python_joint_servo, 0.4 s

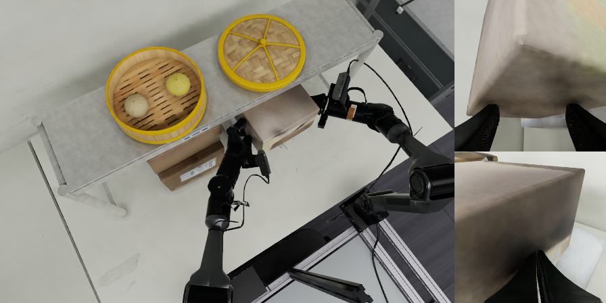R joints -23 82 -42 -82 -58 54, 372 -250 234, 77 59 -23, 61 -79 2, 0. L joints -38 95 -68 83 -13 -10, 378 -41 246, 60 -71 -36, -51 1 -86, 62. Camera 114 180 1099, 26 -16 -95, -52 -86 0
right.servo_j([-0.410, 1.428, -0.726, -1.437, -1.006, 0.938])
right.gripper.move(0.000)
left.servo_j([-0.665, 1.655, -1.181, 1.441, -0.222, -0.171])
left.gripper.move(0.062)

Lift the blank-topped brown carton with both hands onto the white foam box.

right.servo_j([-0.405, 1.542, -0.846, -1.433, -1.140, 0.896])
left.servo_j([-0.720, 1.786, -1.349, 1.452, -0.273, -0.164])
left.gripper.move(0.063)
